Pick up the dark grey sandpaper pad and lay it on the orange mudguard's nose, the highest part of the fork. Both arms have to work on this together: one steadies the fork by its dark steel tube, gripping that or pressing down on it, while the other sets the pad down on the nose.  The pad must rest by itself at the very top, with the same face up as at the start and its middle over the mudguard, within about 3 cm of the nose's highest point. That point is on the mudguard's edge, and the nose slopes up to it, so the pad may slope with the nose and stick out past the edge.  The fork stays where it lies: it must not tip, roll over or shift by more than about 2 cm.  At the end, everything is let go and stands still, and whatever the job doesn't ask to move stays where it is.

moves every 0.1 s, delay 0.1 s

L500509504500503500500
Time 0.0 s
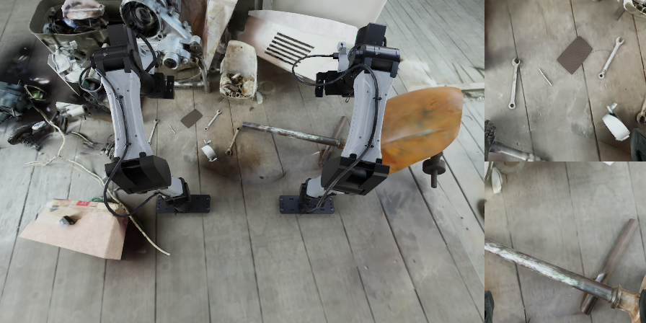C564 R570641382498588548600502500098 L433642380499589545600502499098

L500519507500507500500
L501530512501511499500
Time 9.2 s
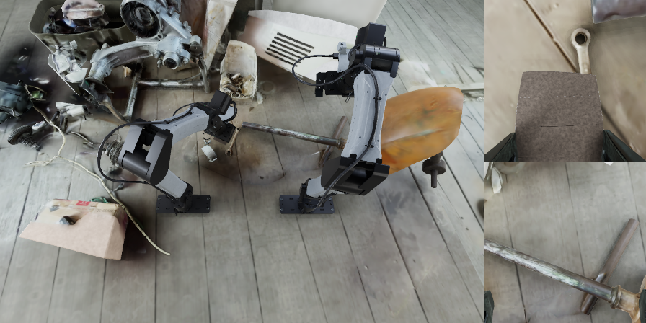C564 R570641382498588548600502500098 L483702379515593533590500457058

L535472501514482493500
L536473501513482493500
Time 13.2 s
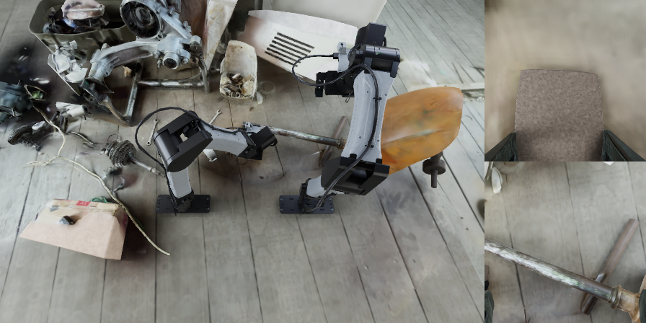C564 R570641382498588548600502500098 L508716369504587549599503486058

L503499501
L503499501
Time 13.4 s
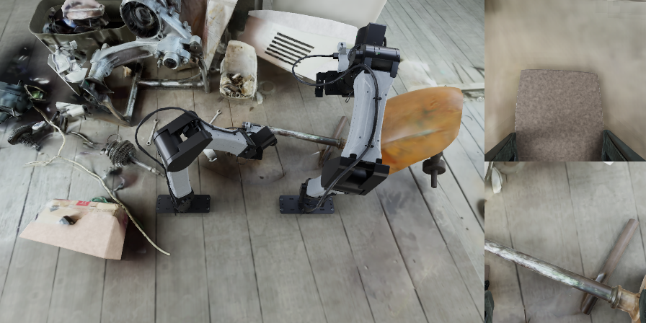C564 R570641382498588548600502500098 L508716369505587549599502486058

L502499501
L502499500
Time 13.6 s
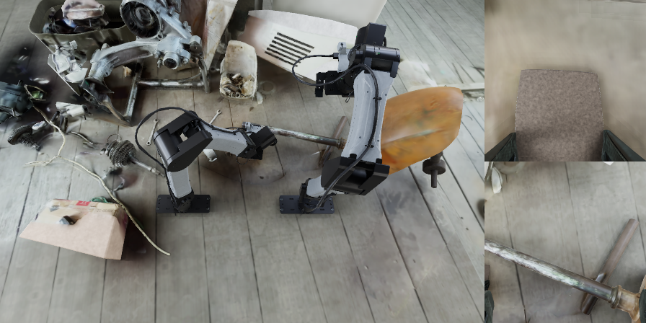C564 R570641382498588548600502500098 L508716369505587549599502486058

hold
hold
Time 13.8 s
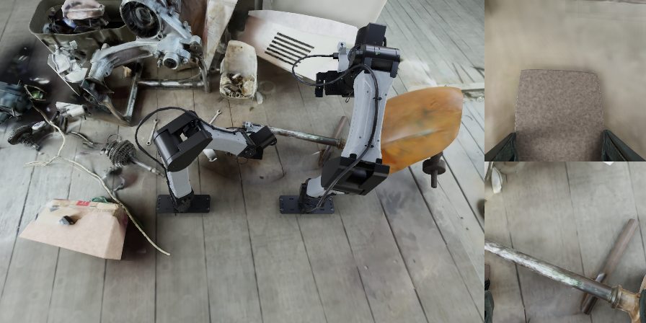C564 R570641382498588548600502500098 L508716369506587549599501486058

hold
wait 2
L500499500500500500523
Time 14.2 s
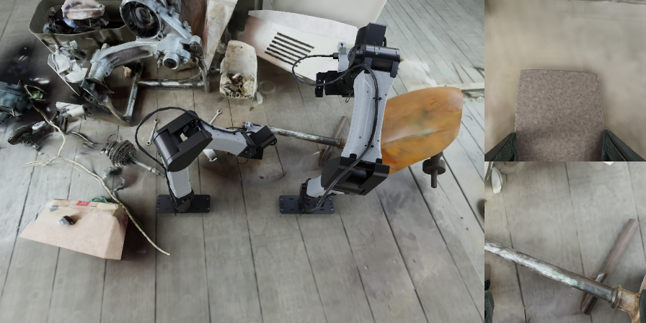C564 R570641382498588548600502500098 L508716369506587549599501486058

L500499500500500500523
L500499500500500500514
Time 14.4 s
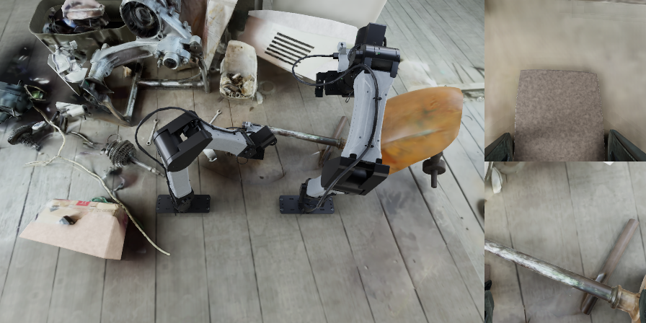C564 R570641382498588548600502500098 L509716369506587549599501486073

hold
hold
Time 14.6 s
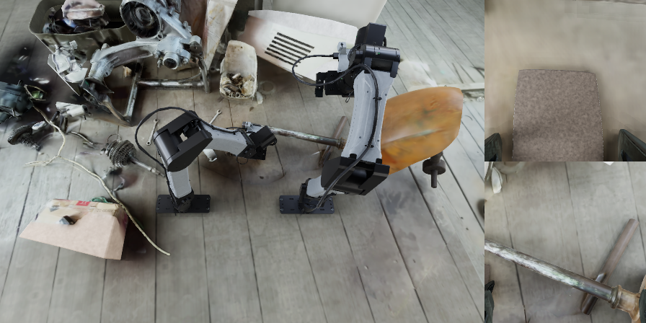C564 R570641382498588548600502500098 L509716369507587549599501485080

hold
L498489497
L498479493
R493506498 L497465489
R486513495 L497452489
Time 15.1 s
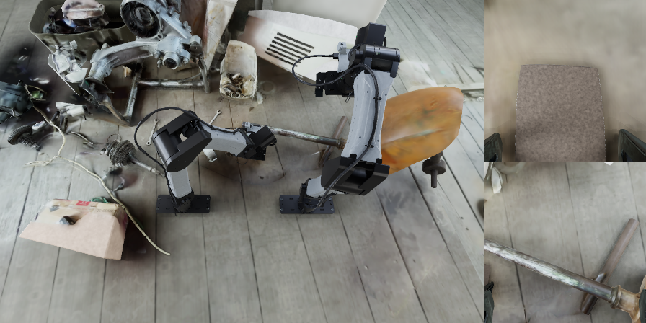C564 R570641381498588548600502500098 L507716368505588546599502485080

R478520492501502500500 L500441494503501497500
R474521492503503500500 L501435500504502495500
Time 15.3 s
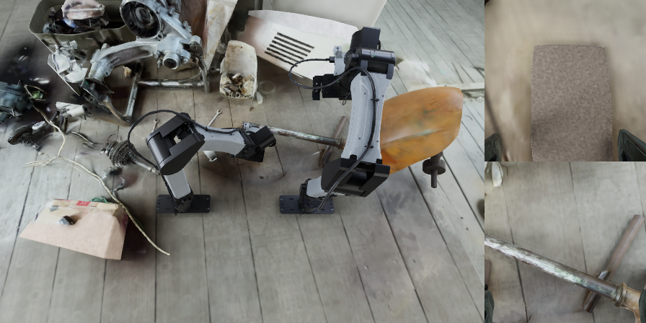C564 R567645380497589545600502502098 L506711365504590544599504483080

R473520494504505499495 L496436504504505496500
R475519496505506499495 L491439505503508498500
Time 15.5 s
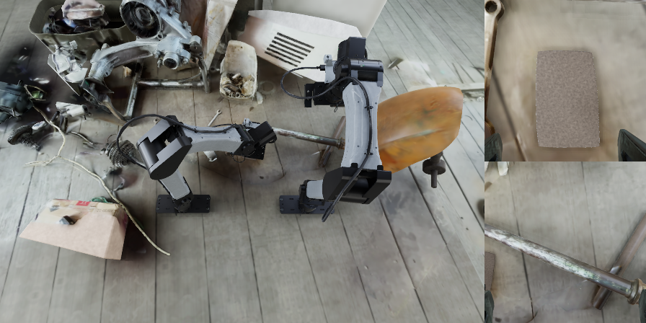C564 R562650377497590544600502503097 L506703364506589544598502482080

R476520498505507499500 L484444510502511499500
R477521497505508500500 L479446515502513499500
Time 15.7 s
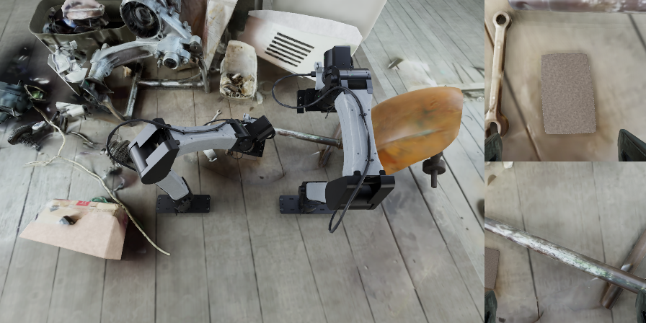C564 R557654375497590544600501503094 L505696364508590543597502477080

R476521498505508500500 L474452519502515498500
R476521498505509500500 L472457520503517498500
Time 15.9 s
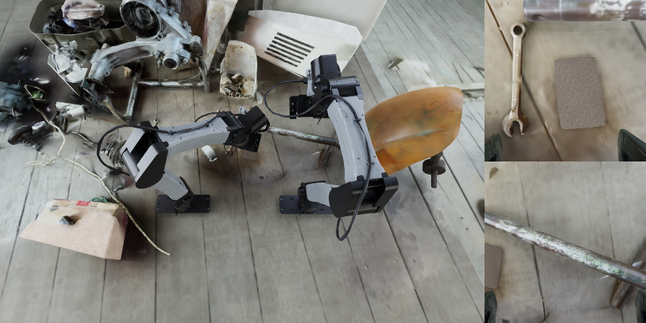C564 R552659374498590544600501503094 L500691366510591541596502473080

R476521498505509500500 L471462522503519498500
R476521498506509500500 L472465523504520498500
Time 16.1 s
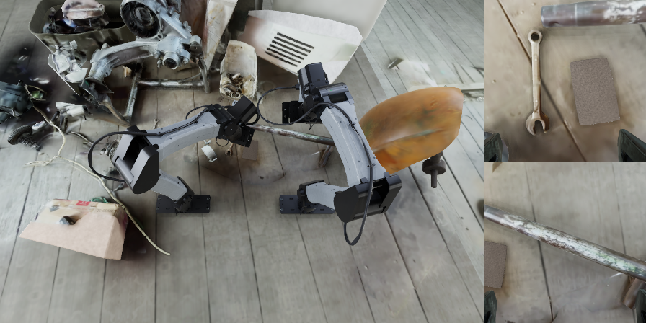C564 R547663372499590544600500502094 L494687369512592538594501467080

R476520498506509501495 L473467525505520497500
R476520498506509501495 L473468526505521497500
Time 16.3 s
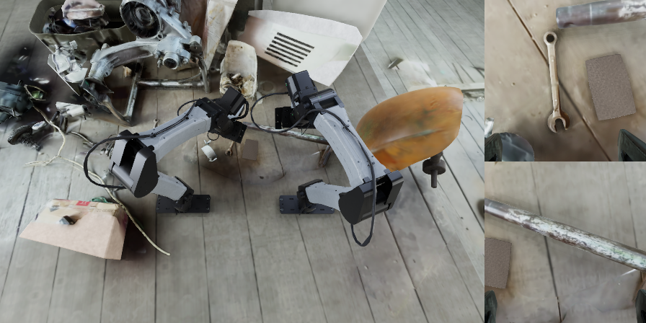C564 R542668370500590544600499501093 L488686372515593535592500460080

R476520498506510501500 L473468527506521497500
R476521498506509501500 L473468528507521497500
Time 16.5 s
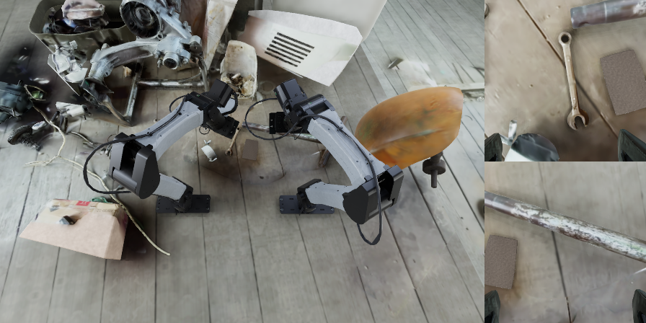C564 R538672369501590544600499500090 L481684376517593532589499454080

R475523498505509501500 L473472528506521497500
R475525498504509501500 L472477527505521498500
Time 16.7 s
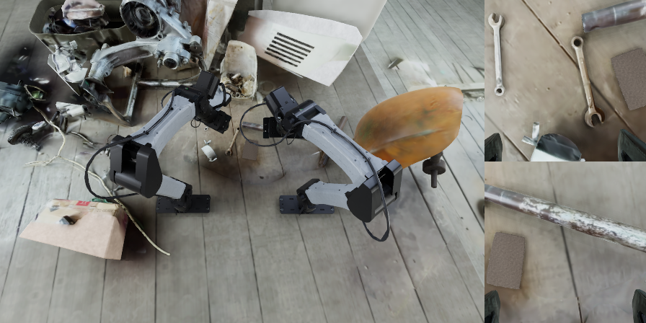C564 R533676367502589545600499499090 L476681380521593531585498448080

R474525498504509501500 L472478527505521499500
R474525498505509501500 L472477526505521499500
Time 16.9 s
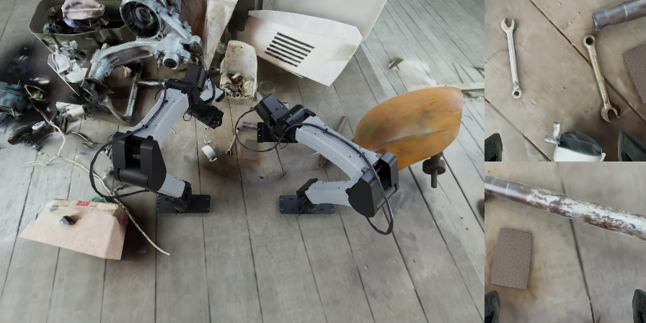C564 R529681365503589545600498498090 L470680384524593528581497442080

R473525498505509501495 L484478519506517499500
R473525497505509501495 L495481511506512499500
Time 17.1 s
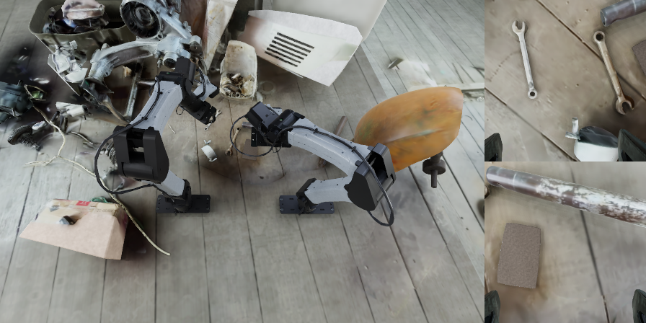C564 R524685364504589545600498496089 L464679387527593526577496436080

R475523498505508501500 L503484504506508499500
R479520498505508501500 L504484504506505498500
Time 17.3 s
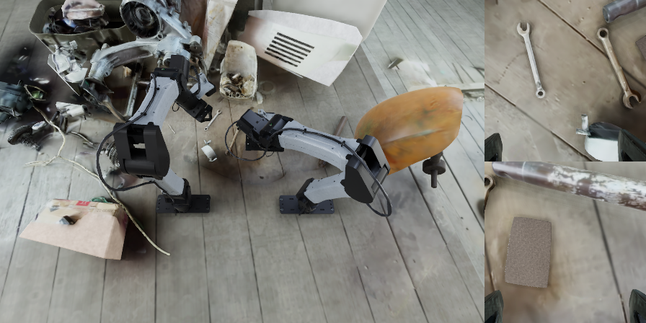C564 R519690362505589546600498495085 L463678388528593524573496432080

R484516500504507501500 L503484507507502499500
R491510502504506500500 L503484508507501499500
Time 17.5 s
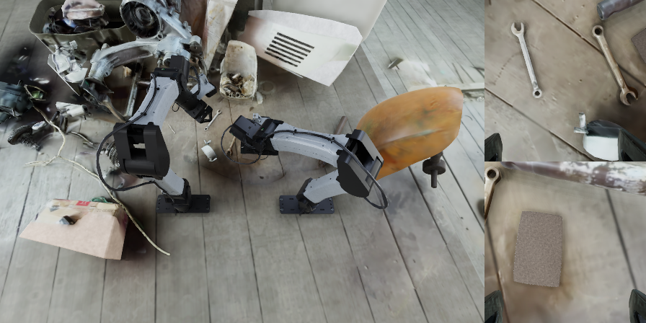C564 R515693361505589546600498493085 L463678387529593523571495430080

R493508502504505500500 L502485508506500499500
R494508500504504499500 L501487507506500499500
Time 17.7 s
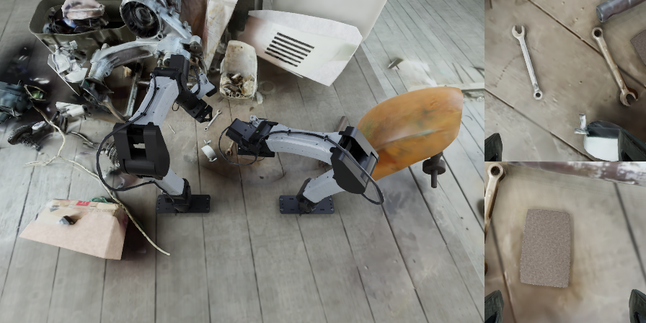C564 R513695361505588546600499491085 L463677388529592524571496430080

R494509499503503499500 L501491504504500499500
R496508500502503498500 L500494502503500500500
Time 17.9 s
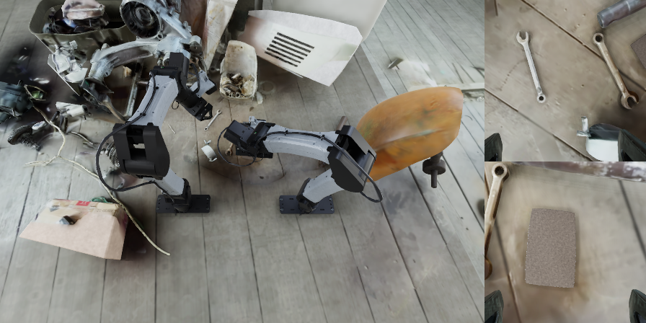C564 R511696361505588547600500490085 L464676389530592526571497429080

R498507500502503498500 L500496502
R497507500503503498500 L500497502
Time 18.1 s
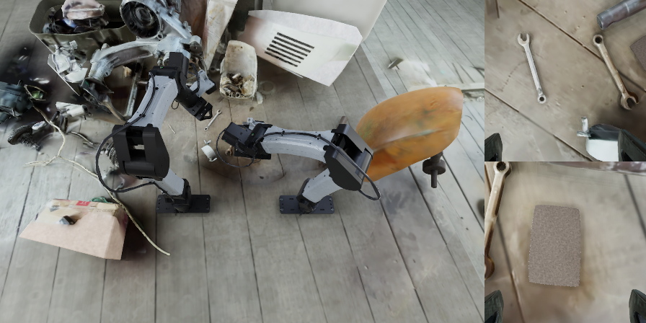C564 R510697360505588547599500490085 L464675389530592527571497429080

R496506500503503498500 L500498502
R497506501503503498500
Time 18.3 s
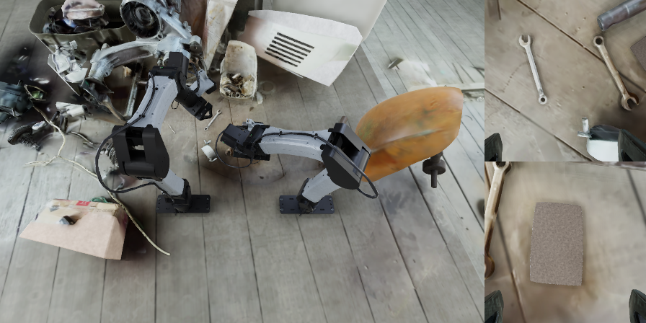C564 R509699360506588547599500489085 L464675389530591528571498429080

R499503502503502498500
R501500502503502498500
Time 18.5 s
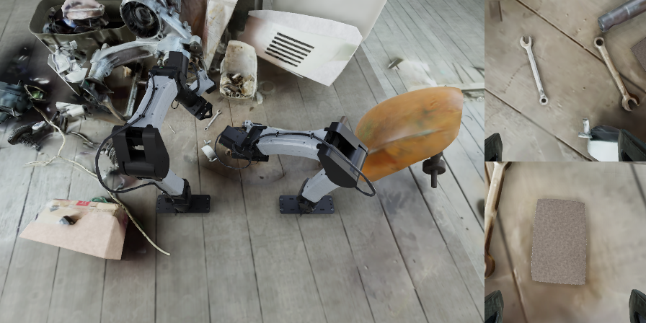C564 R509700359506588547599499488085 L464674389530591528571498429080

R502499502503502498500
R502499502503501498500
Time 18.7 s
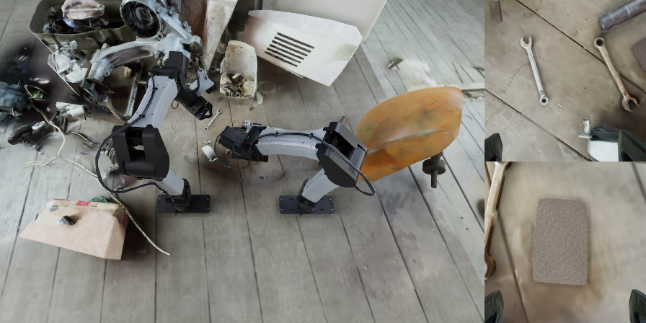C564 R508700359506588547599499488085 L464674389530591528571498429080

R502499502502501498500
R502499502502501498500
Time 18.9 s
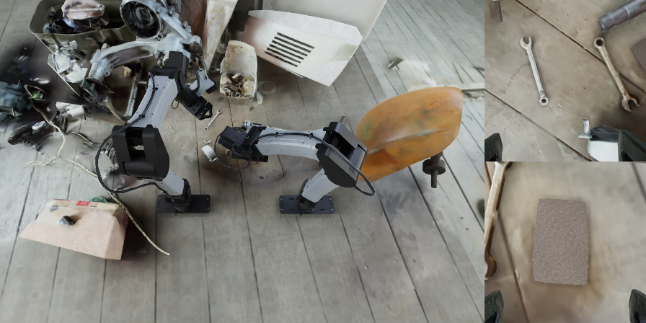C564 R508700359506588547599500488085 L464674389530591528571498429080

R502500502
R502500502
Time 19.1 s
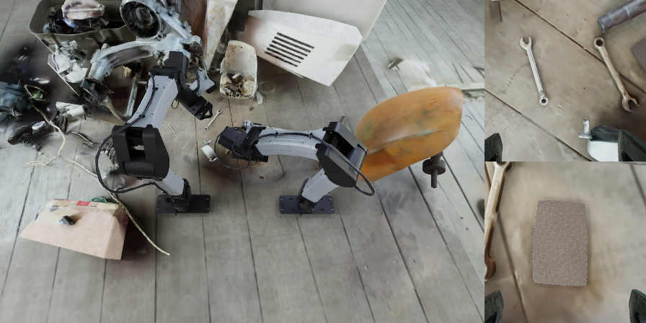C564 R508700360507588548599499487085 L464674389530591528571498429080

hold
hold
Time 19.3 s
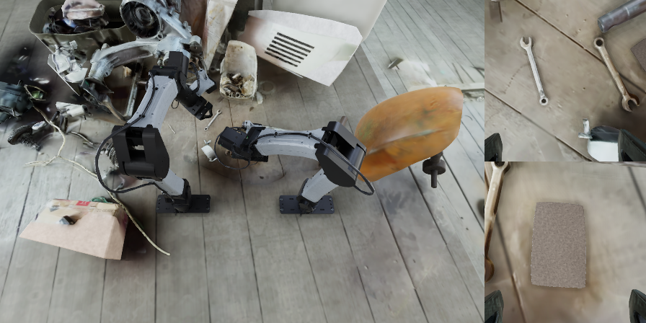C564 R509700360508587549599498487085 L464674389530591528571498429080

hold
hold
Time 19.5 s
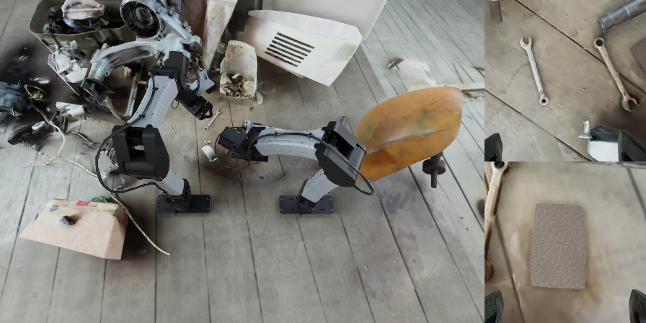C564 R509700360508587549599498487085 L464674389530591528571498429080

R499507504500501500500
R497515509
R496523515500503500500
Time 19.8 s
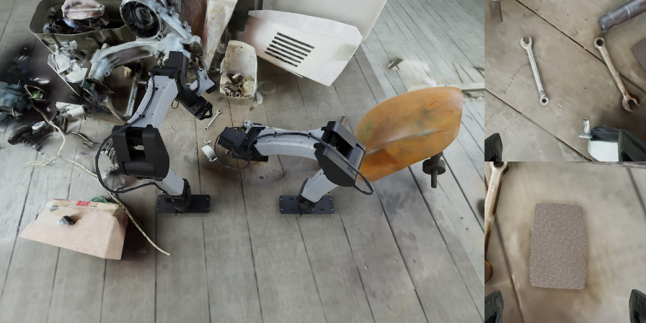C564 R509701360508587549599498487085 L464674389530591528571499429080

R496527518
R498520514
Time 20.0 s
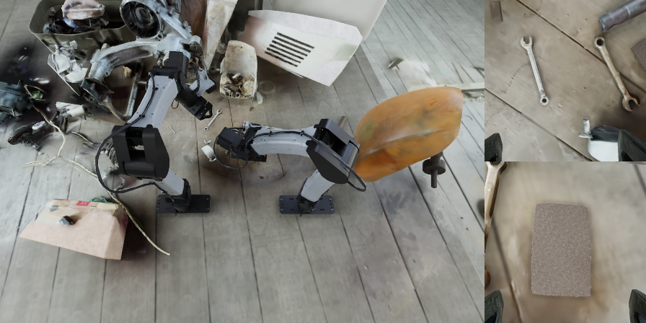C564 R508704362510587548599497485085 L464674389530591528571499429080

R499519511
R499517510
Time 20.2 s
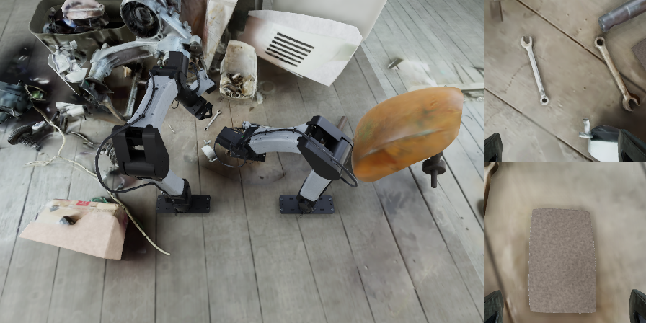C564 R508708364511587548599497483085 L464674389530591528571499429080

R501519510
R502516508
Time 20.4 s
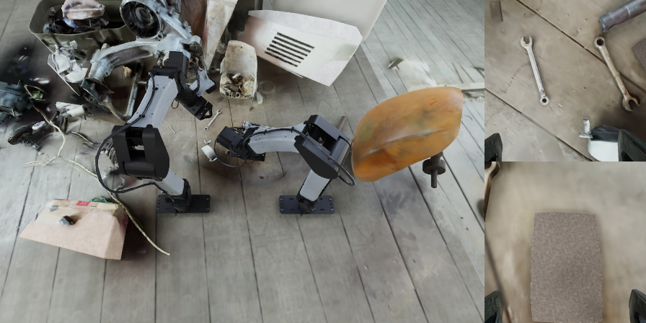C564 R508710366510587549599498483085 L464674389530591528571499429080

R501513506
R500511505
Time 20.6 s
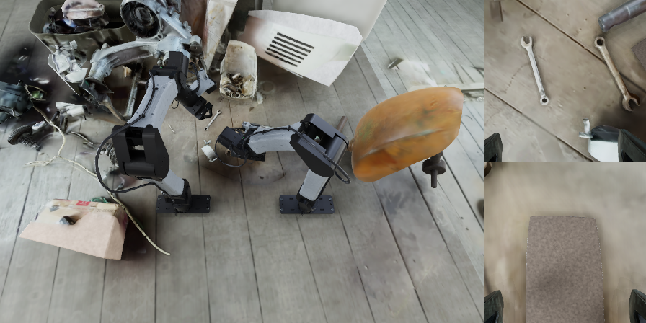C564 R508712367511587549599497483085 L464674389530591528571499429080

R501513505
R502513504
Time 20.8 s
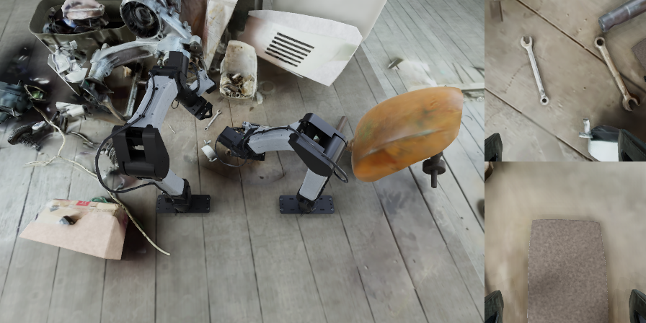C564 R508713368510586549599498483085 L464674389530591528571499429080

R502512503
R501512503
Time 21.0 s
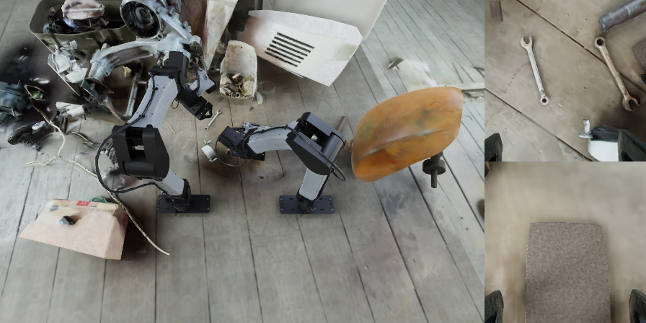C564 R508714369510586549599498483085 L464674389530591528571499429080

R501510502
R502508500
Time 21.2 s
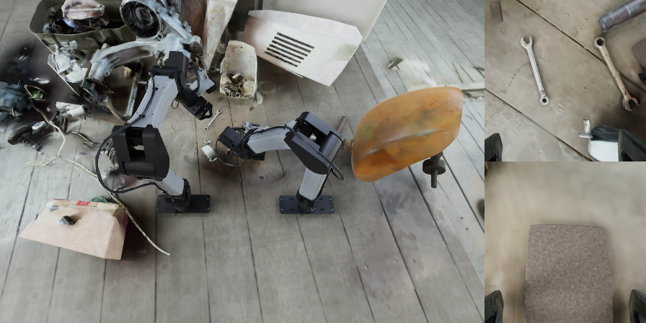C564 R508715369510586550599498483085 L464674389530591528571499429080

R502506499499499500495
R502506498499499500495
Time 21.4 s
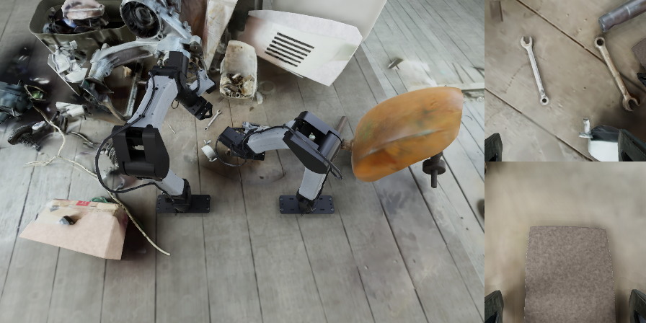C564 R508716370510586550599498483084 L464674389530591528571499429080

R502506498498499500492
R503506498498499500492
